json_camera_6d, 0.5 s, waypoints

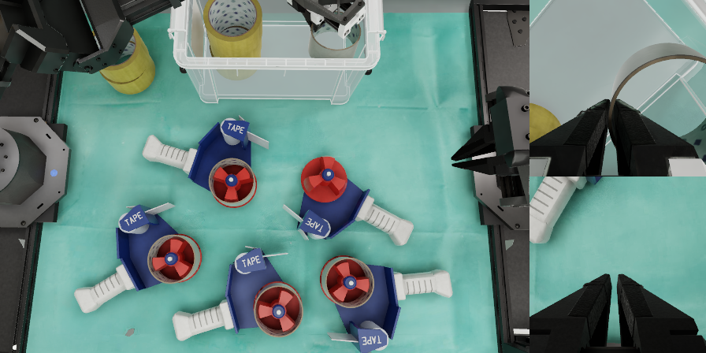R 288 -24 548, -49 17 85, -3 -98 18, 0. L 87 -255 618, 18 17 97, 69 68 -25, 2. Camera 687, -1 -19 -98
{"right": {"position": [0.288, -0.024, 0.548], "rotation": [-0.870, -0.066, -0.489, -0.027, -0.983, 0.180], "gripper": 0.000}, "left": {"position": [0.087, -0.255, 0.618], "rotation": [0.700, -0.715, 0.002, 0.693, 0.678, -0.247], "gripper": 0.002}}

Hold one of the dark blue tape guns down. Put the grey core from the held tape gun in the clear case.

{"right": {"position": [0.287, -0.025, 0.547], "rotation": [-0.869, -0.068, -0.489, -0.025, -0.983, 0.181], "gripper": 0.000}, "left": {"position": [0.087, -0.252, 0.615], "rotation": [0.703, -0.712, -0.001, 0.689, 0.681, -0.249], "gripper": 0.000}}
